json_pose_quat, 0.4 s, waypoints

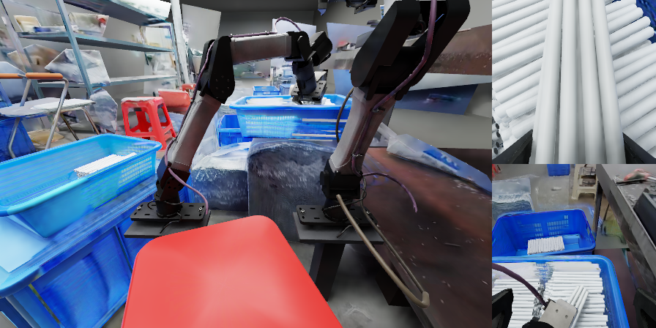R 278 -244 847, 93 -9 -36, -10 -100 0, 87. L 322 -216 572, 53 -39 -75, -57 -82 3, 49. Camera -427 -3 704, 89 4 -45, 4 -100 0
{"right": {"position": [0.278, -0.244, 0.847], "rotation": [0.028, 0.822, -0.040, 0.567], "gripper": 0.087}, "left": {"position": [0.322, -0.216, 0.572], "rotation": [0.117, 0.894, -0.276, 0.332], "gripper": 0.049}}

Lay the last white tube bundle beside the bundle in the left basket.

{"right": {"position": [0.279, -0.245, 0.847], "rotation": [0.029, 0.823, -0.043, 0.565]}, "left": {"position": [0.311, -0.186, 0.612], "rotation": [0.106, 0.890, -0.272, 0.350], "gripper": 0.008}}
